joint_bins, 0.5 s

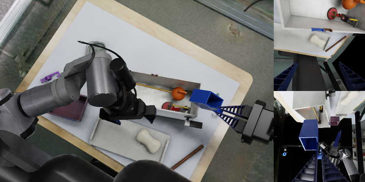R joints -32 -39 11 -74 -106 87 -1, 361 -104 298, -6 88 -48, -99 -9 -5, 13. L joints -15 35 -22 -125 56 98 12, 221 93 206, -6 -37 -93, 49 -82 30, 103. Camera 149 44 1125, 17 10 -98, 50 -86 0

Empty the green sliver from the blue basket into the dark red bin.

140 132 127 114 126 121 132 0 129 161 164 146 206 110 95 255
